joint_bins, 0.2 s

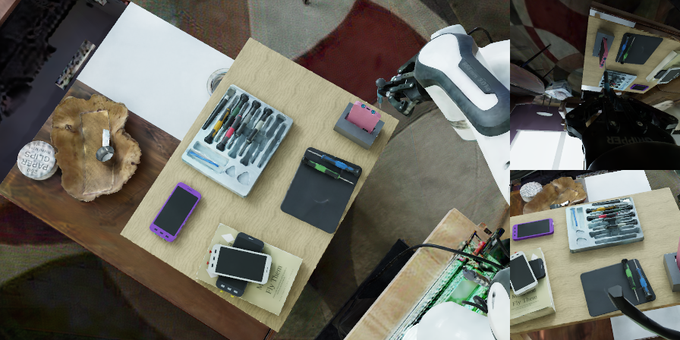R joints -84 0 40 -138 53 141 -109, 432 -315 516, 50 20 -84, -37 93 0, 11. Camera 331 192 1643, 16 -17 -97, -74 -68 0

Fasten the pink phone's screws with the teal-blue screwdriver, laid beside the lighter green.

134 137 129 140 85 122 147 1
